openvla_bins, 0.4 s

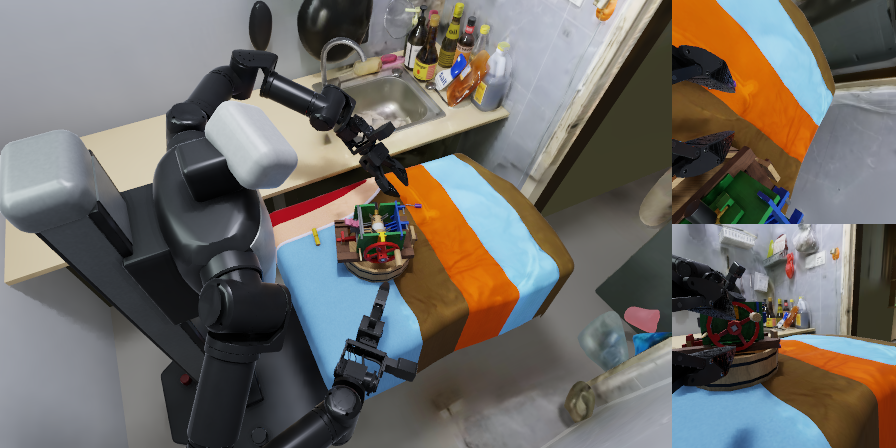R 129 174 1100, 34 -66 67, -8 69 72, 34. L 208 -109 1316, 66 71 24, -54 67 -50, 51. Camera 1146, 0 -57 -82

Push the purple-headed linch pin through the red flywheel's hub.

128 128 128 128 128 128 95 139 135 176 123 100 84 137
